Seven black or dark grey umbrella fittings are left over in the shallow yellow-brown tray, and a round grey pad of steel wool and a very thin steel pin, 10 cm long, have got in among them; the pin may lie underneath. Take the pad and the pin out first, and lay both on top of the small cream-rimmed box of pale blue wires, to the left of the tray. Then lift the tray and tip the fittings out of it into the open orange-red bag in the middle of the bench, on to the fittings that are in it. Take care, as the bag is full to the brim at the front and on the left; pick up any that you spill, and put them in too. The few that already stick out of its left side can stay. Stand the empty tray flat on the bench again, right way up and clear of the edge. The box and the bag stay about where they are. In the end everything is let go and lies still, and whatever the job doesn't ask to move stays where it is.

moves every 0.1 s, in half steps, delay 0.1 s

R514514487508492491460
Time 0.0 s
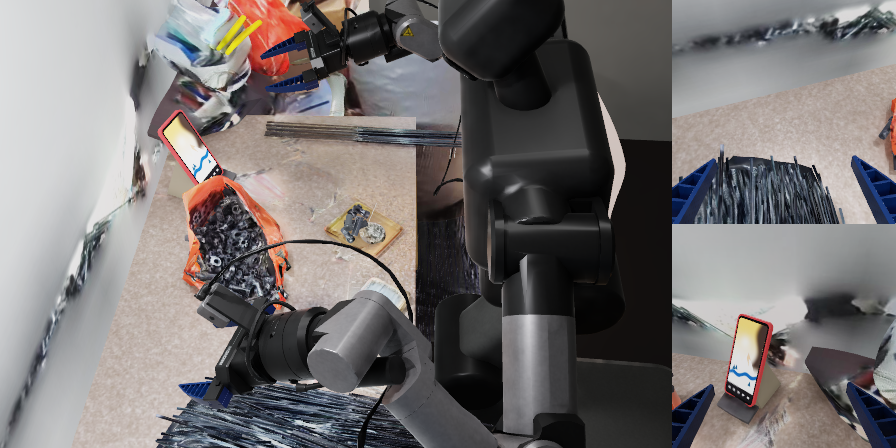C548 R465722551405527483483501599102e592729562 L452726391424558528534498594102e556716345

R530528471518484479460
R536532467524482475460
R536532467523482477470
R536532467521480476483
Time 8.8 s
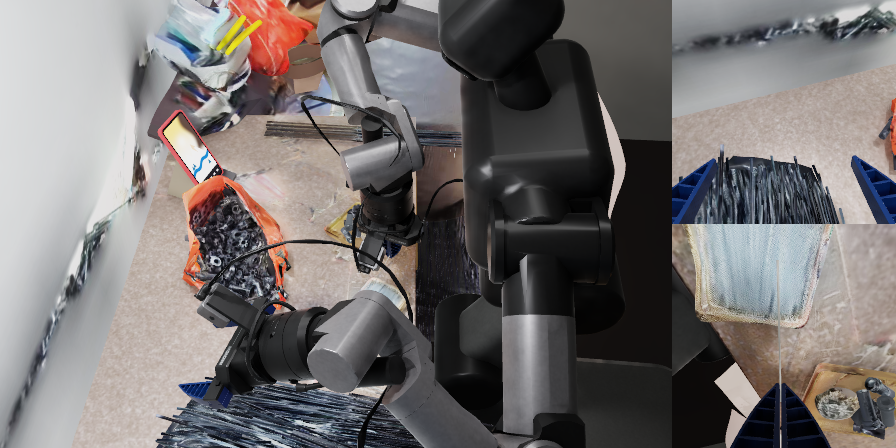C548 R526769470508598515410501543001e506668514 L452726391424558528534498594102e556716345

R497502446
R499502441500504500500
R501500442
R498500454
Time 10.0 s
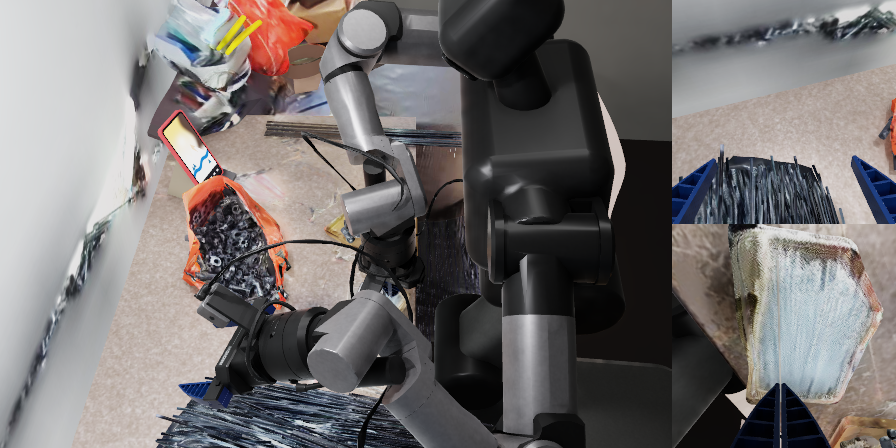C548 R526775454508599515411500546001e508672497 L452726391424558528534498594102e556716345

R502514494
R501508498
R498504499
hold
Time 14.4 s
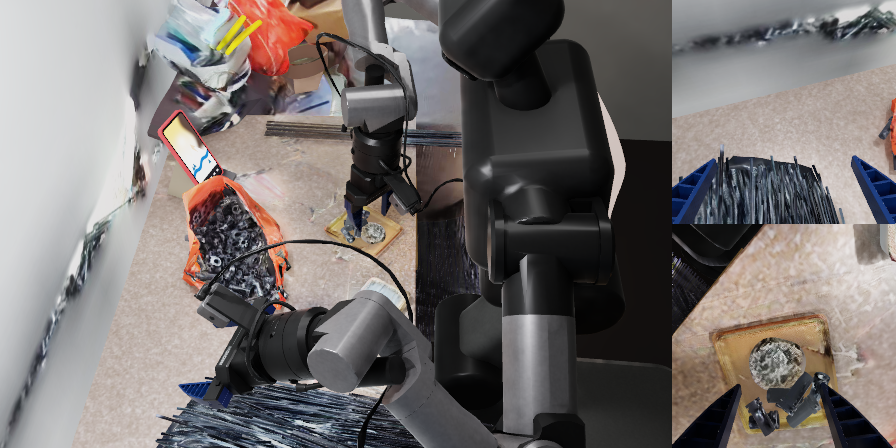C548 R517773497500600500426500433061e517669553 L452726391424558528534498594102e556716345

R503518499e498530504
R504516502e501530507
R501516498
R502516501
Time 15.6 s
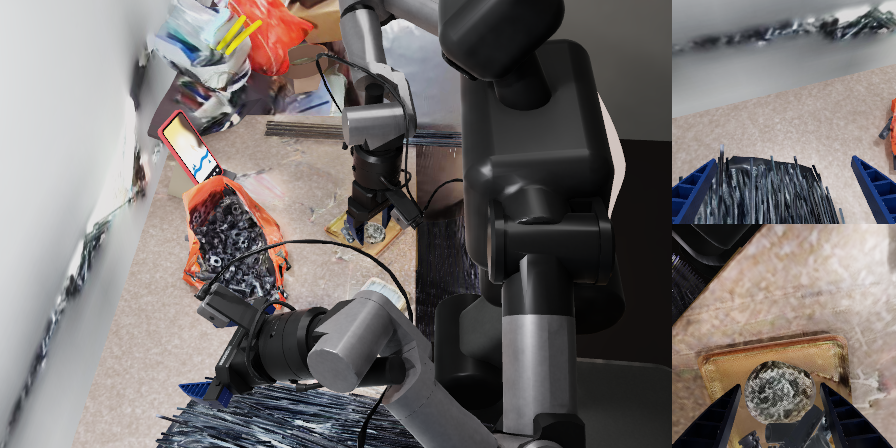C548 R517781497500600500427500432061e516679553 L452726391424558528534498594102e556716345

hold
R500500500501498498478
R500500500501498498478
R498500499500500500488
hold
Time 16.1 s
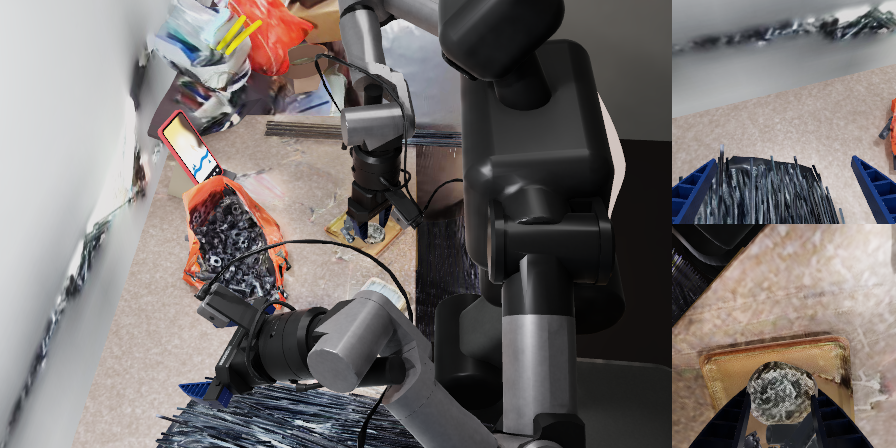C548 R518781497501600501427501431041e516678553 L452726391424558528534498594102e556716345

hold
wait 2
R507486488
R516472477499504502500
R512454466499506502500
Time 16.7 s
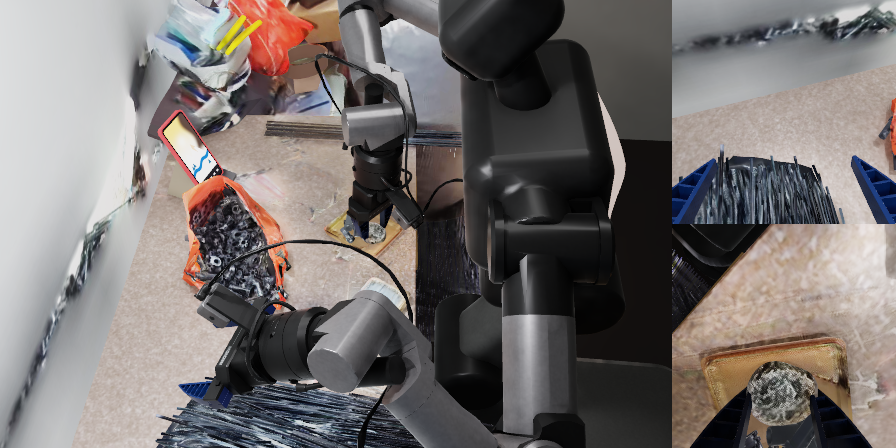C548 R520777494500600501425501434041e515677550 L452726391424558528534498594102e556716345

R502440464500508500500
R493456465499508502500
R491478470
R497490477500504500500
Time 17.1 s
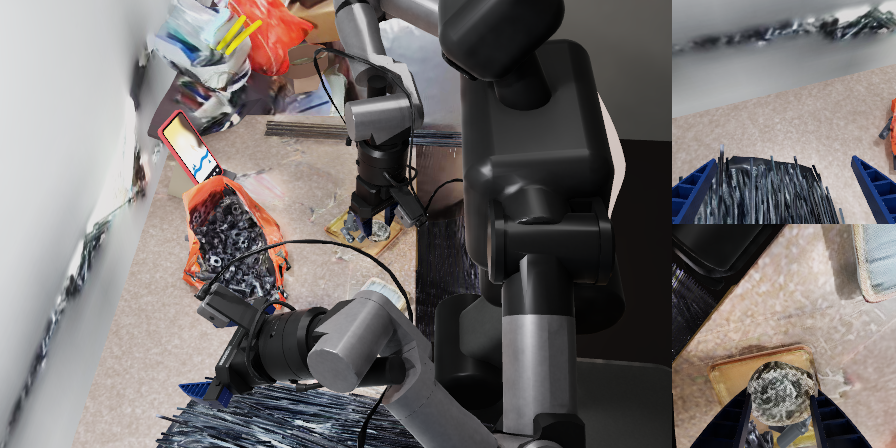C548 R519770488500600500422501437041e513673546 L452726391424558528534498594102e556716345

R497492481e491478475
R497494486500504500500e493476475
R496494490
R498496488502504501500
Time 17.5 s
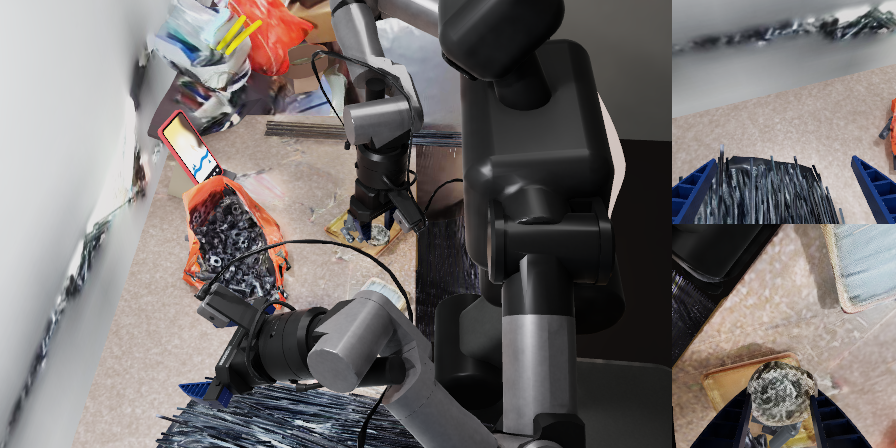C548 R519769484500600500420501440041e511670541 L452726391424558528534498594102e556716345

R499494487
R498494488
R498498495
hold
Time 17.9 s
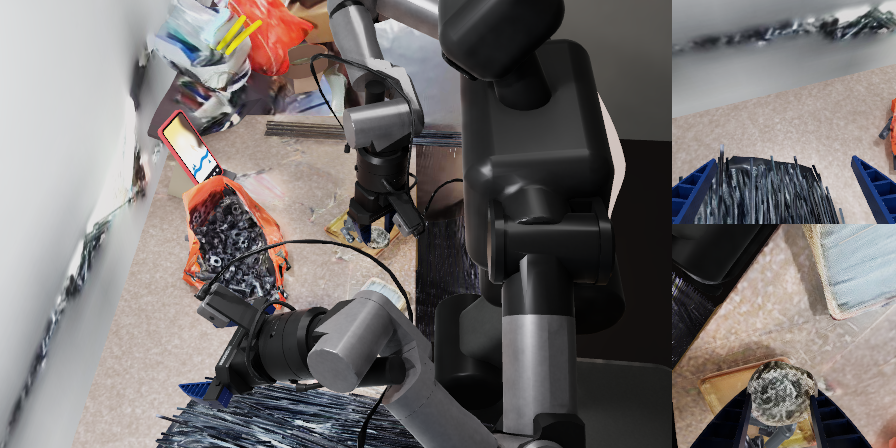C548 R519768483500600501420501440041e510670539 L452726391424558528534498594102e556716345

Re501490498
Re501490498
hold
hold
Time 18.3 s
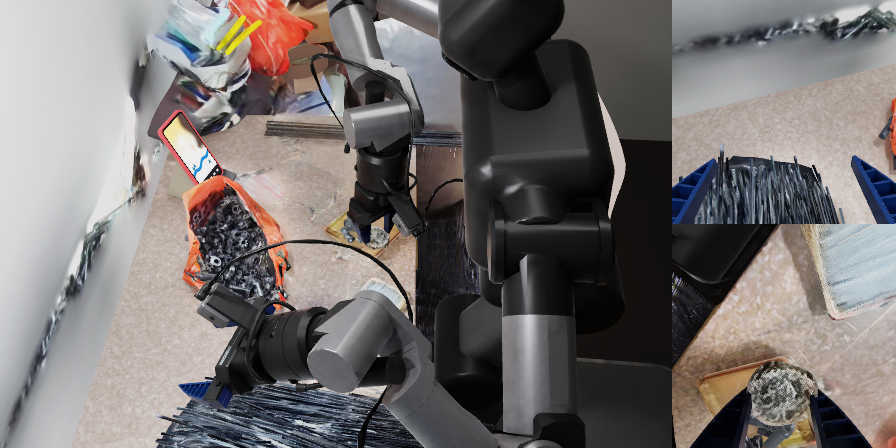C548 R519768483500600501420500440041e510669537 L452726391424558528534498594102e556716345

hold
R497500471500508500500
R495500439500516500500
R492498431497514501500
R492498431499512502500
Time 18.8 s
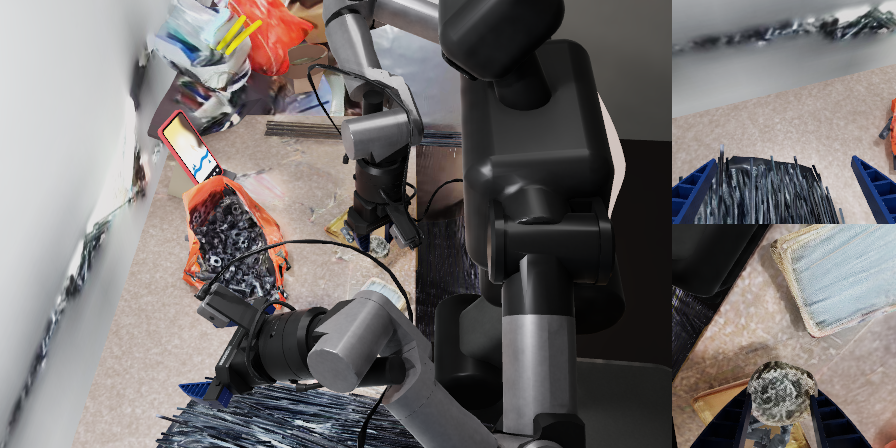C548 R518768472500600500414500449041e507670528 L452726391424558528534498594102e556716345

R493498430500514500500
R493498430500514500500
R492500438500514500500e497496436
R493502445499512502500e500494444
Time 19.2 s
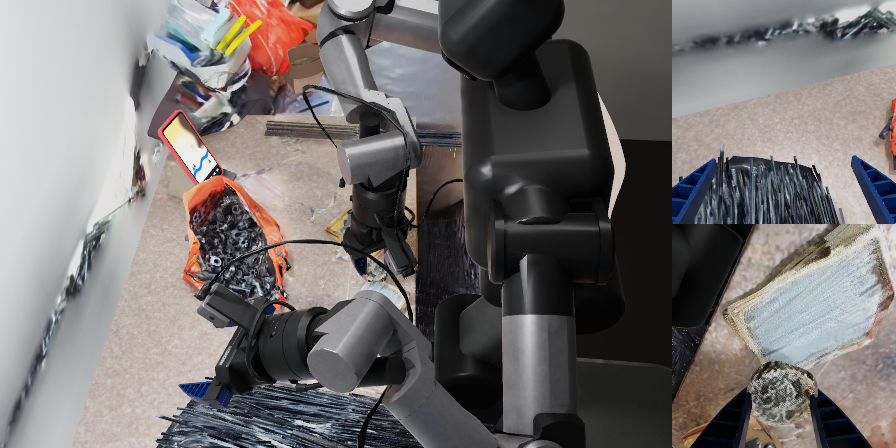C548 R517768458501600500409501459041e506672516 L452726391424558528534498594102e556716345

R491504455501510503500
R496504464500506500500
R496500479
R499508491500502500500
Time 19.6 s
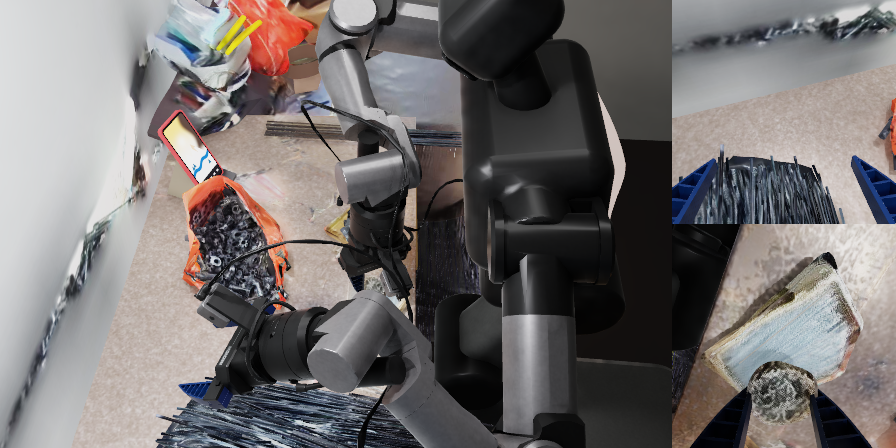C548 R516769453500600500407500462041e506672510 L452726391424558528534498594102e556716345

R500516496500504500500e501498487
R501520498e501500487
R497516501
R499514497500502500500
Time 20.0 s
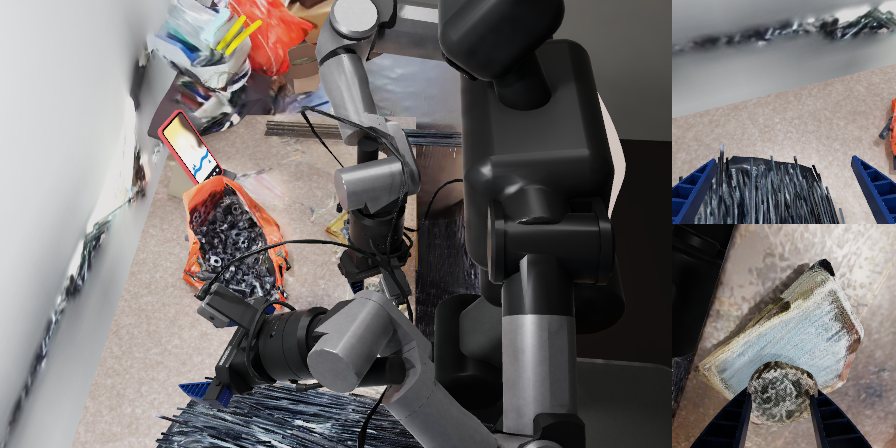C548 R516772452500600500407500464041e506672508 L452726391424558528534498594102e556716345

R500516496
R501516498
R500512500500502500500
R500506500
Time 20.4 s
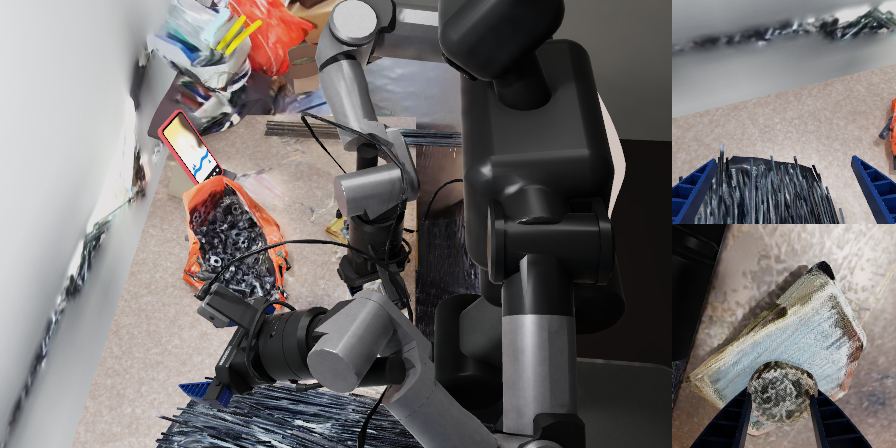C548 R516775451500600500406500465041e506674507 L452726391424558528534498594102e556716345

hold
hold
hold
R502496501500500500515
R500492500500500500515
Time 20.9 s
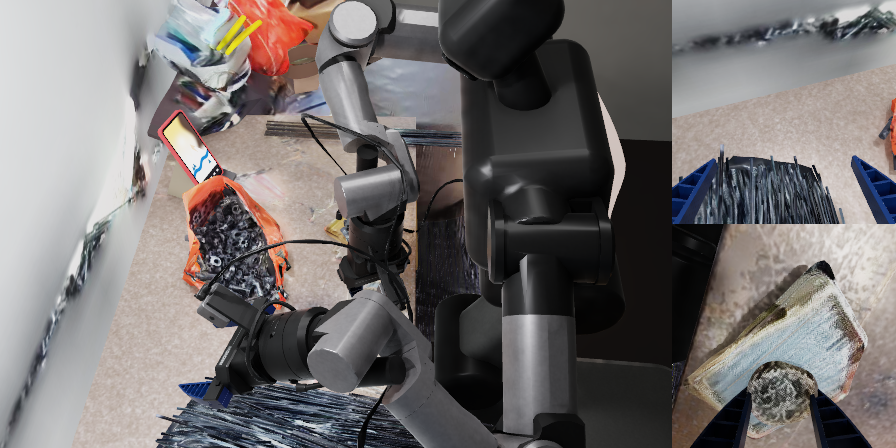C548 R516775451500600500406500466050e506673506 L452726391424558528534498594102e556716345

R499464506506490501509
R496436516513482499500
R489452532517476501500
R484482552519474502500
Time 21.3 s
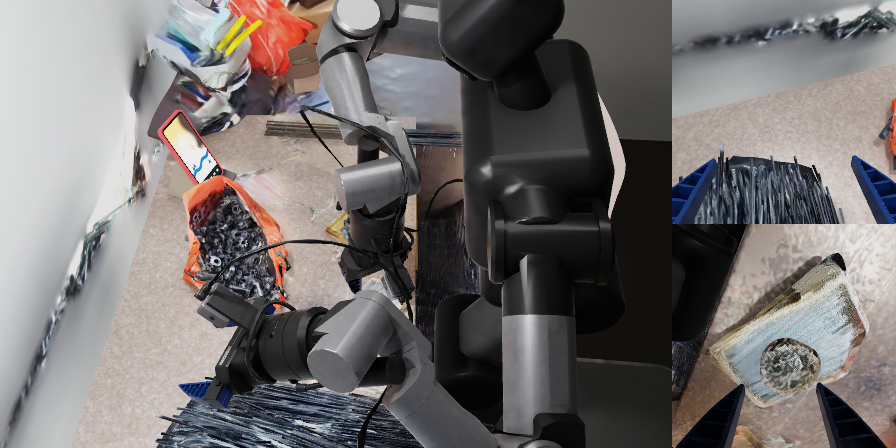C548 R515767456500599510412505453055e507669506 L452726391424558528534498594102e556716345

R488496564522472500500
R487498566522470500500e507474494
R490502565522472500500e507474490
R485504565523472501500
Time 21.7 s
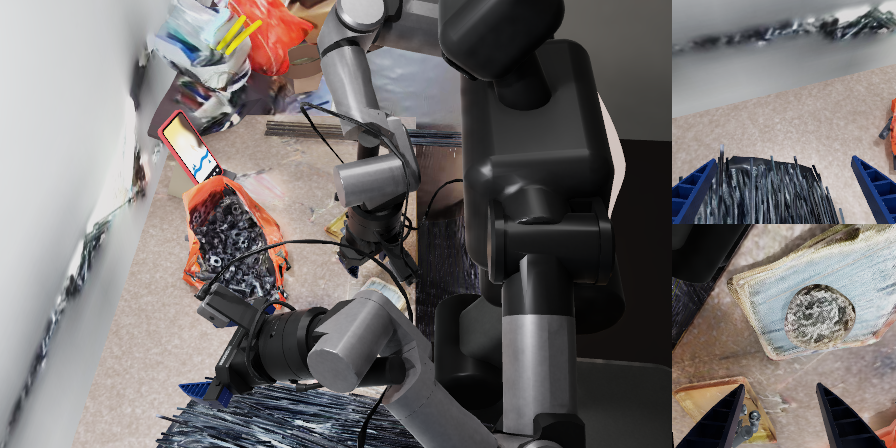C548 R513767468497597523422513438055e507666506 L452726391424558528534498594102e556716345

R489508561522472500500
R492510549517476501500
R495508542515482500500
R496504524509490499500
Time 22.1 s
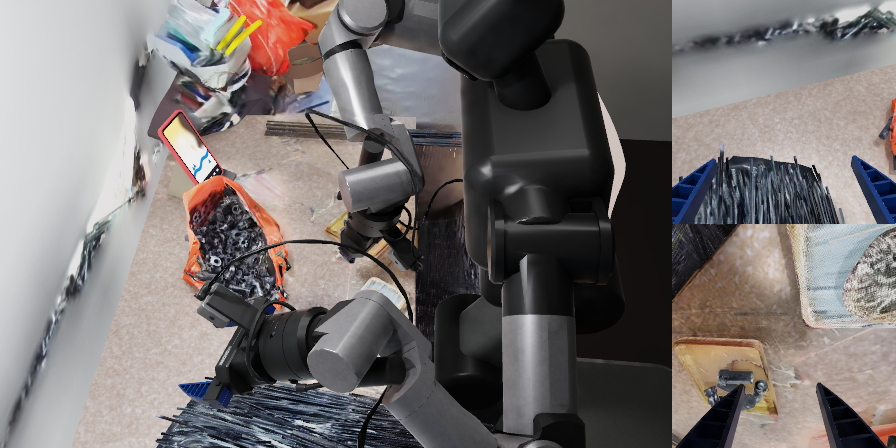C548 R511769479492593535434522428055e508665504 L452726391424558528534498594102e556716345

R497502518506492501500
R498504521506490501500e503492493
R497504523509490499500e503492493
R497502518506492501500
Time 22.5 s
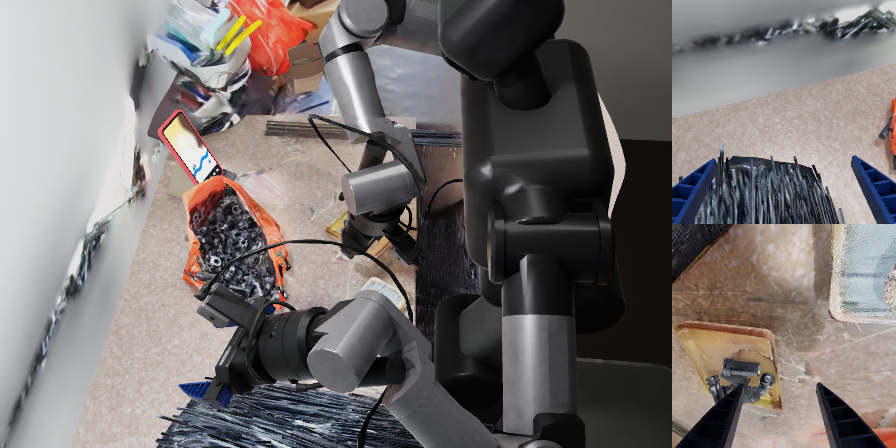C548 R511770482490592539439525425055e508665504 L452726391424558528534498594102e556716345

R497502516506492501500
R497502516506492501500
R497502516506492501500
R498500514504494500500
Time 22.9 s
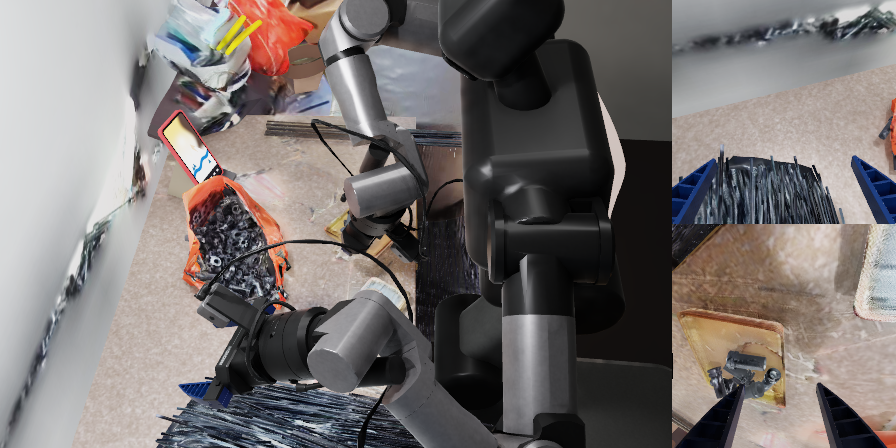C548 R510771485488590541442527423055e508665503 L452726391424558528534498594102e556716345

R499498508
R498498504
hold
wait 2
R506514496500500500460
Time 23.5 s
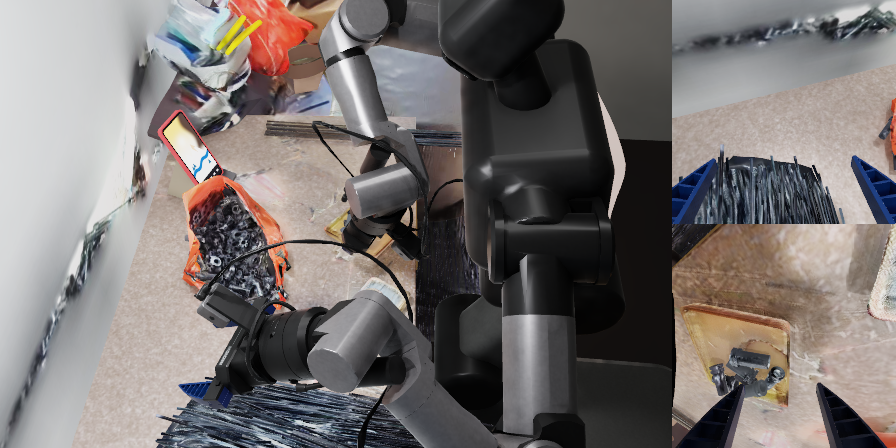C548 R510771485488590542443528423049e508666502 L452726391424558528534498594102e556716345

R512526492500500500460
R517532490501500498473
R515526491501500498492
R509516495
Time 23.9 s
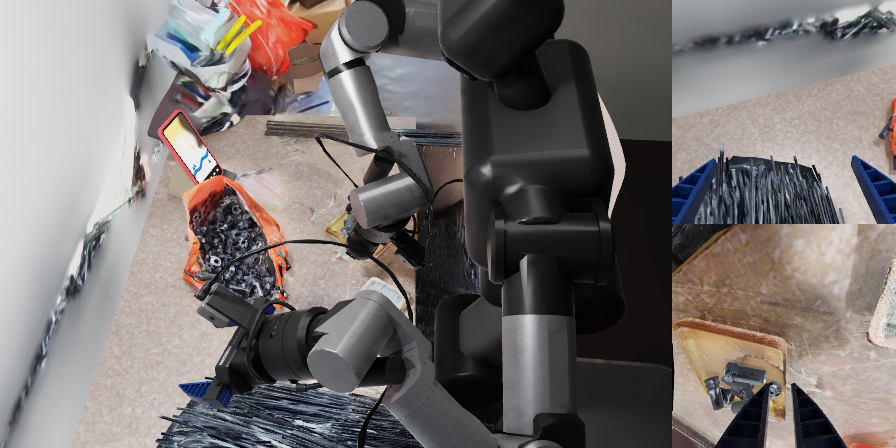C548 R512776484488590542443529423015e508668500 L452726391424558528534498594102e556716345

R504512500
R501514503
R503516503
R502516505
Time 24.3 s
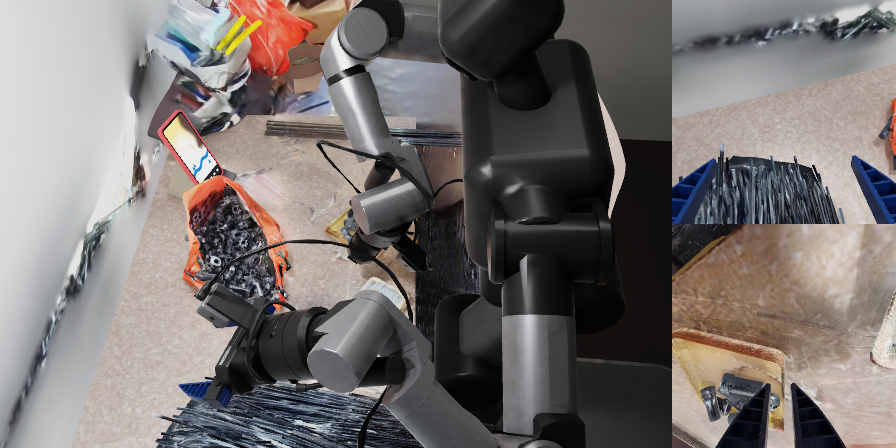C548 R513778485488590542444529423015e508670499 L452726391424558528534498594102e556716345

R500516504
R501514503
R502510501
R503504499e498510506
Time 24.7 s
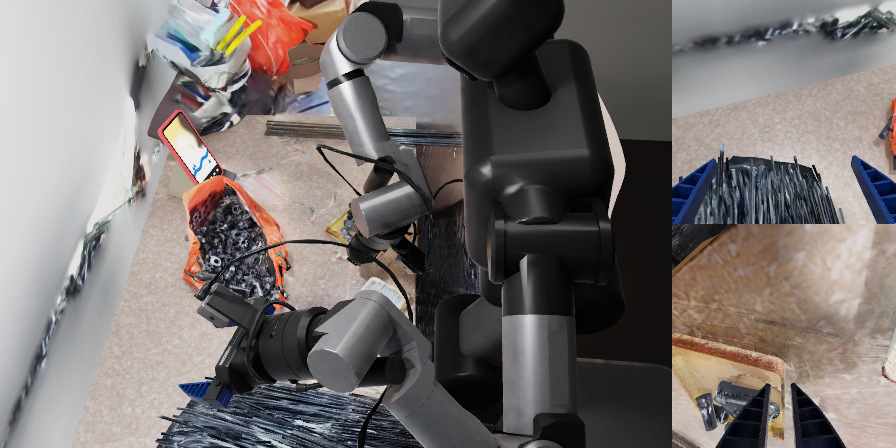C548 R513780486488590542444529423015e508672499 L452726391424558528534498594102e556716345

hold
R503502497
hold
hold
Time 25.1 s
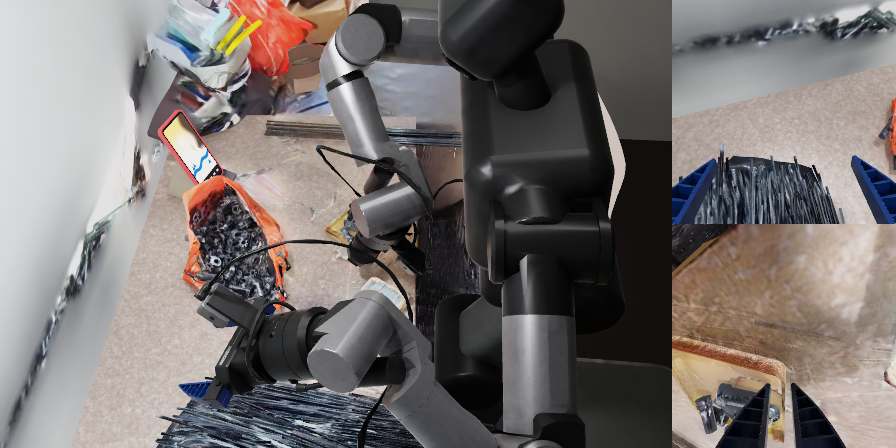C548 R513780485488590542444529423015e507673500 L452726391424558528534498594102e556716345

R501500498500500500485
R501500498500500500485
hold
hold
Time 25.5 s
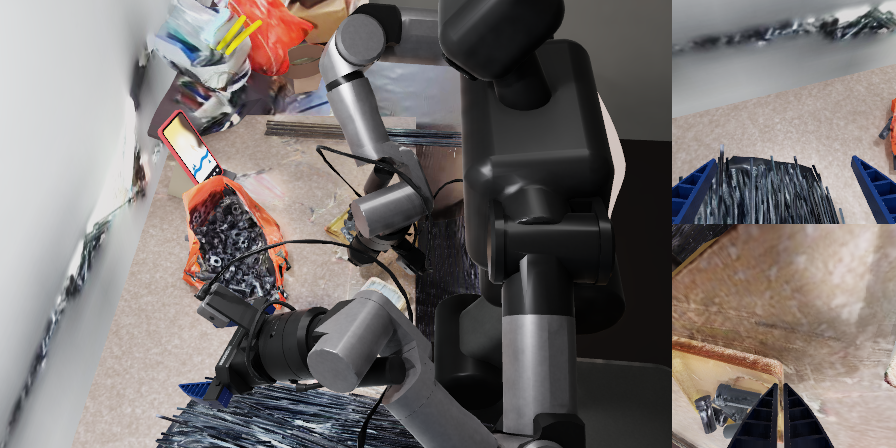C548 R513780485488590542444529423004e507672500 L452726391424558528534498594102e556716345

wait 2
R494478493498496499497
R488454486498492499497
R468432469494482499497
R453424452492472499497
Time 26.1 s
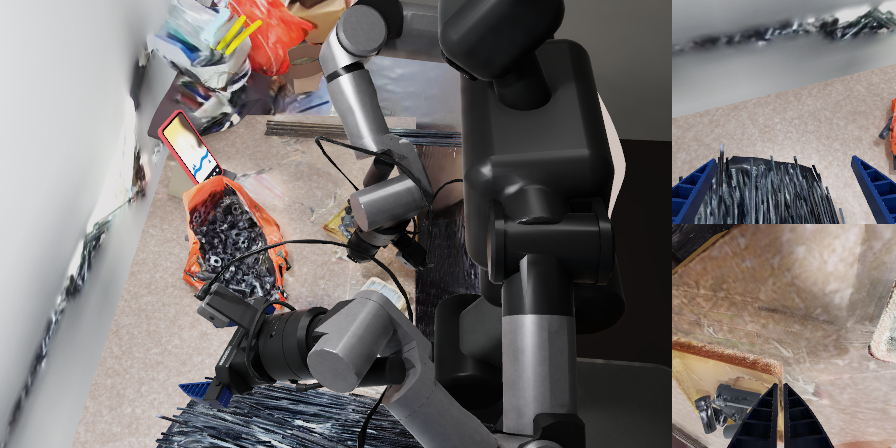C548 R510773482486591540450528418004e508668501 L452726391424558528534498594102e556716345

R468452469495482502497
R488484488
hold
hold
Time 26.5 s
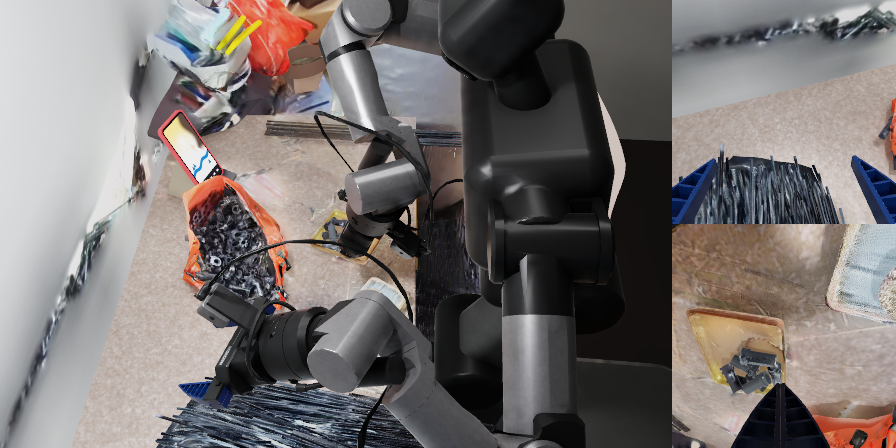C548 R506767478483592536457526414000e509663502 L452726391424558528534498594102e556716345

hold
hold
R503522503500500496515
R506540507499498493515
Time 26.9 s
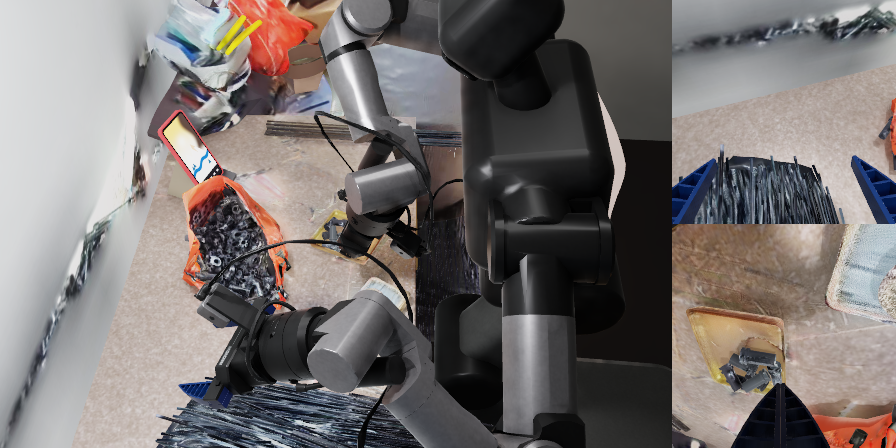C548 R506768478483592536457526413004e508664502 L452726391424558528534498594102e556716345

R509544510501500492511
R508536508501500494500
R506522502
R504518506
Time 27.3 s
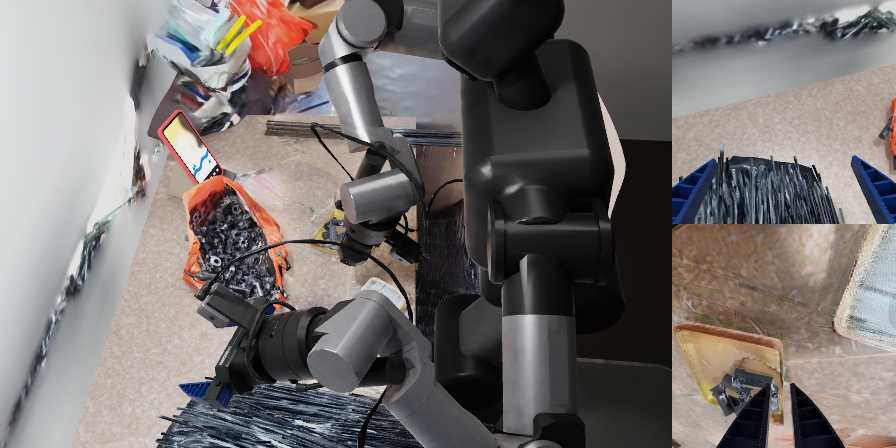C548 R507775479486592536459528413015e507669503 L452726391424558528534498594102e556716345

R500520504
R501520507
R502516505501500498500
R502516505
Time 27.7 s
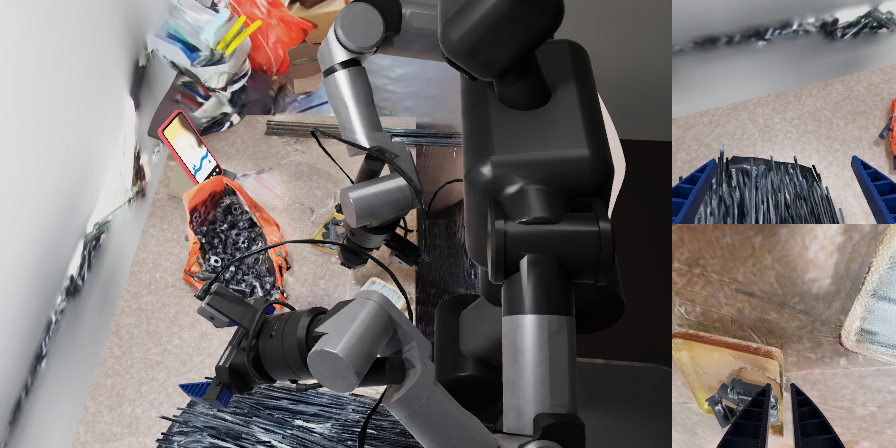C548 R507778480487592536459528413015e507671503 L452726391424558528534498594102e556716345

R500516504
R500516504
R501510503
R502506501
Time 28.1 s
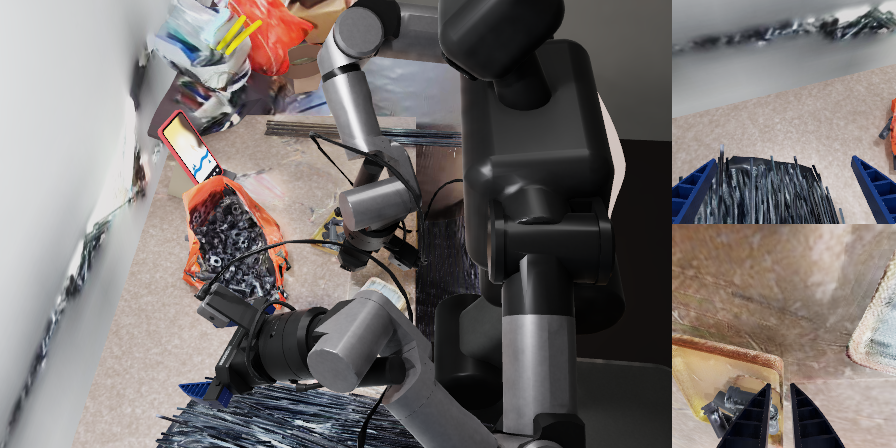C548 R507780481487592536459528413015e507672503 L452726391424558528534498594102e556716345

hold
hold
R502502501499500497486
R502502501499500497486
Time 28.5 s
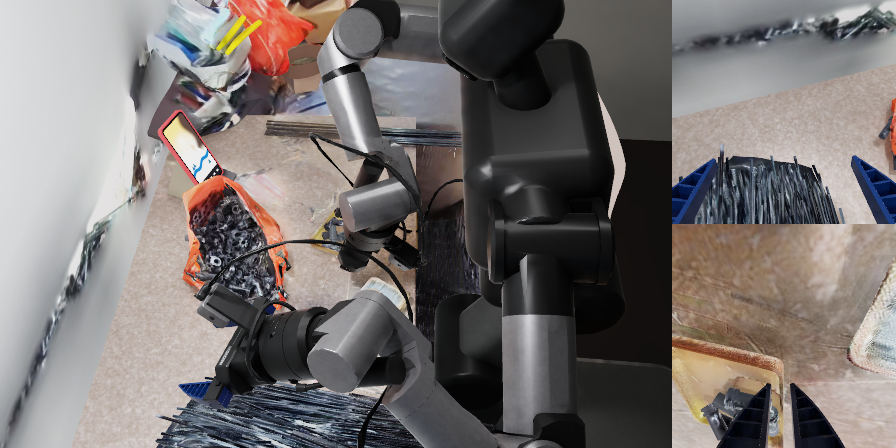C548 R507781481487592536460528413005e507672503 L452726391424558528534498594102e556716345

hold
hold
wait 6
R496476494500498500497
R491452490498494499497
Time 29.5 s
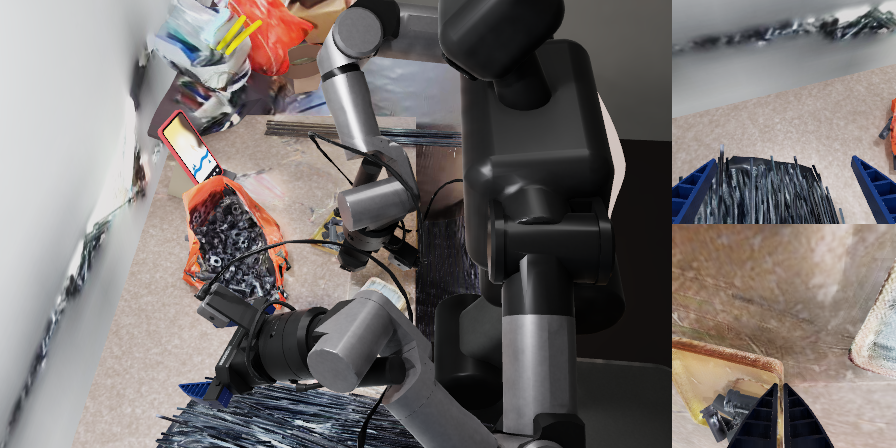C548 R508780481489593536460529413004e507670504 L452726391424558528534498594102e556716345

R469426471496484500497
R458414460494478499497
R467444471495488502497
R485480489
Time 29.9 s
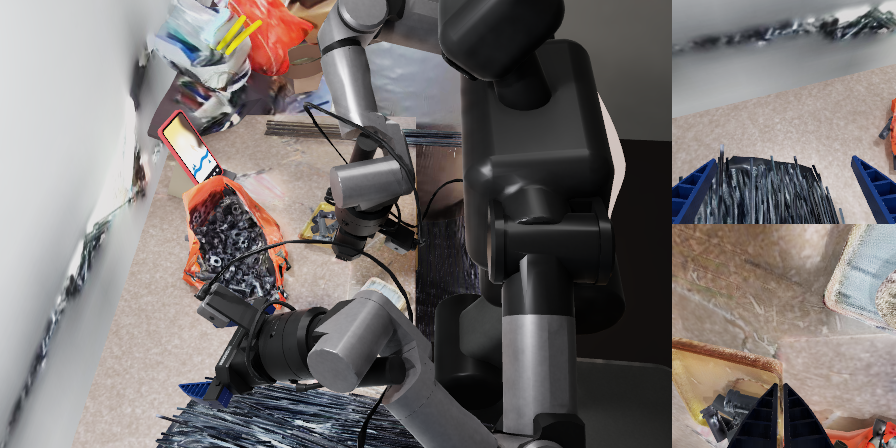C548 R502766475486594531470526408004e508664506 L452726391424558528534498594102e556716345

hold
hold
hold
hold
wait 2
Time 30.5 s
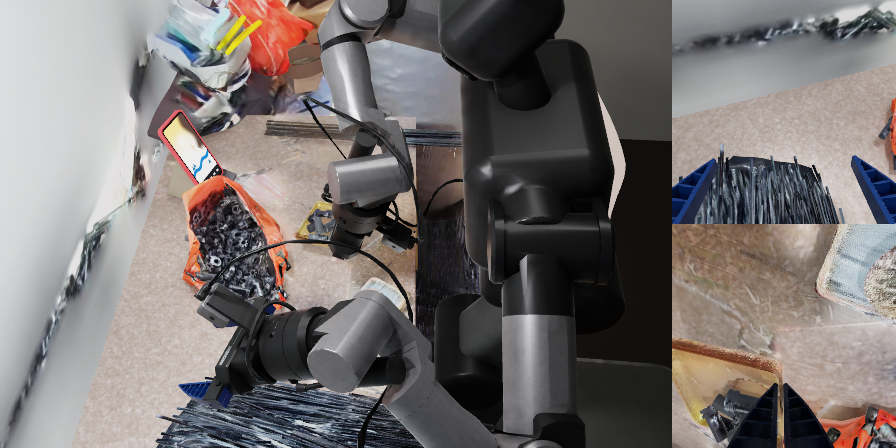C548 R502766475486594531470526408004e508662506 L452726391424558528534498594102e556716345

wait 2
R482470481496488498497
R464438461493478497497
R452440449490480498497
R452458449492482499497
R466474462494488498497
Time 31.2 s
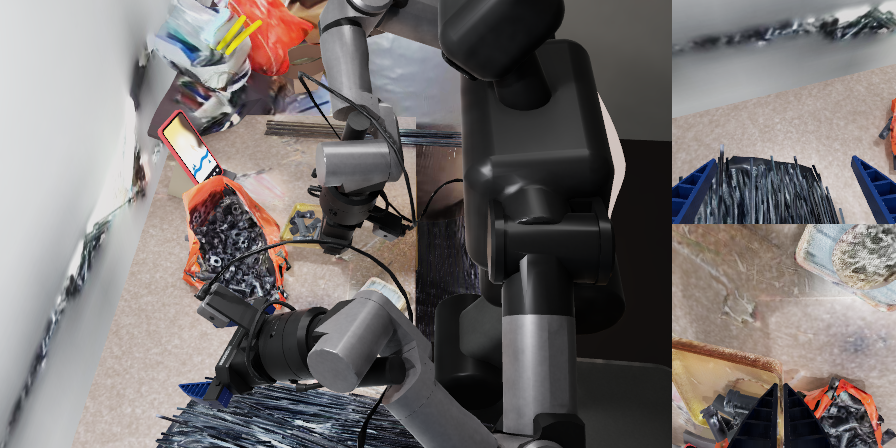C548 R493755465484596524487522403004e509659506 L452726391424558528534498594102e556716345

R465486459494488498497
R456496451494484498497
R459500452494486498497
R461508453493486497497
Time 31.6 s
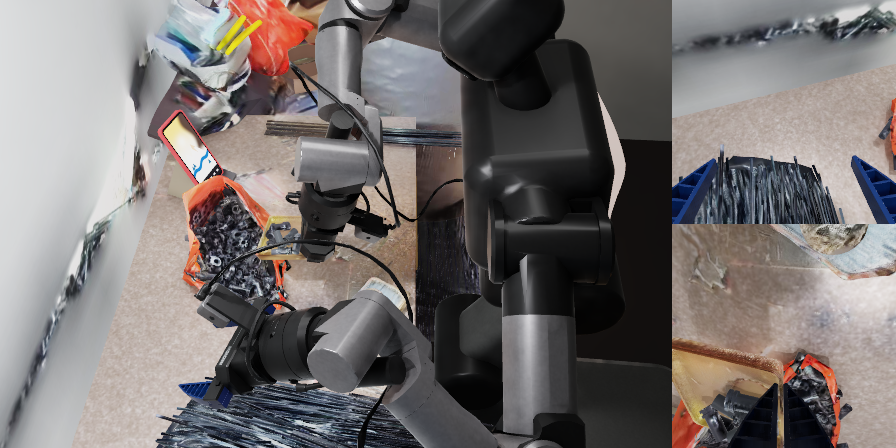C548 R486753457483597520497519402004e509661503 L452726391424558528534498594102e556716345

R458514450493484497497
R458516452494486498497e501522466
R458510452490488493497
R455504457485486489497
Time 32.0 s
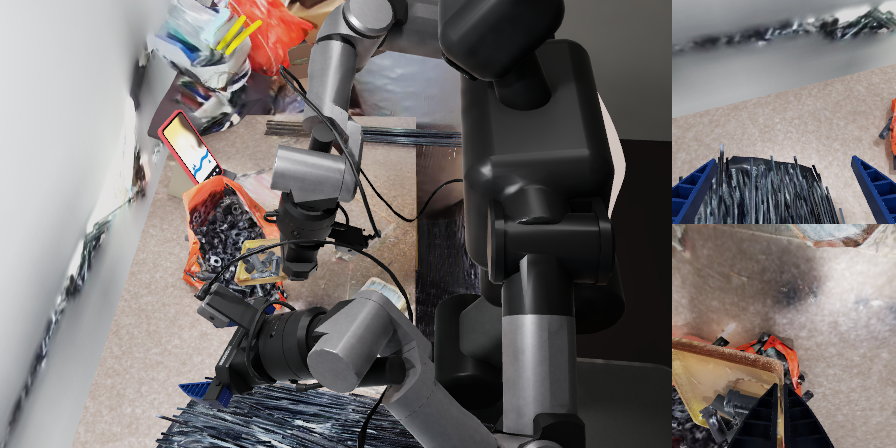C548 R477755447484598513511514402004e509665499 L452726391424558528534498594102e556716345

R467490475477492482497
R482480490473498476497
R482470506472500475497
R486468512472500473497
